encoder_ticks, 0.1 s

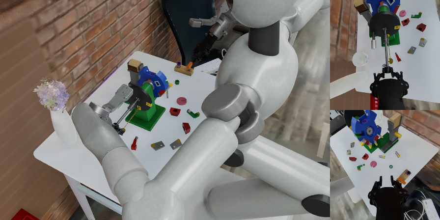R joints 90 105 -114 -113 53 20 42, 319 -325 151, 36 55 -76, 76 -64 -11, 31. L joints -51 68 62 -103 -19 16 -56, 415 204 156, 22 -53 -82, -97 -1 -25, 22. Camera -76 710 983, 32 -60 -73, -88 -47 0
3076,3242,749,761,2656,2275,2529,31,1463,2826,2755,874,1826,2230,1406,22

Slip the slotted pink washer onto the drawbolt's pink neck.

3076,3242,749,761,2656,2275,2529,32,1461,2815,2757,870,1829,2242,1409,0
